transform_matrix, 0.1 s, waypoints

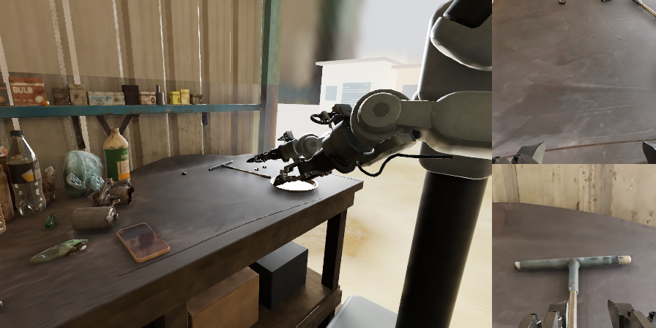R 728 -13 62, 93 7 -35, 8 -100 0, 37. L 295 330 143, 78 -22 -59, -29 -96 -2, 89. Camera -45 863 355, 65 -71 -26, -73 -68 1
right matrix: 0.353 0.079 0.932 0.728 0.029 -0.997 0.074 -0.013 0.935 0.001 -0.354 0.062; gripper: 0.037
left matrix: 0.560 -0.291 0.776 0.295 -0.186 -0.956 -0.225 0.330 0.807 -0.019 -0.590 0.143; gripper: 0.089

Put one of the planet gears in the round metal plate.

right matrix: 0.476 0.199 0.857 0.727 0.130 -0.979 0.155 -0.032 0.870 0.037 -0.492 0.053; gripper: 0.038
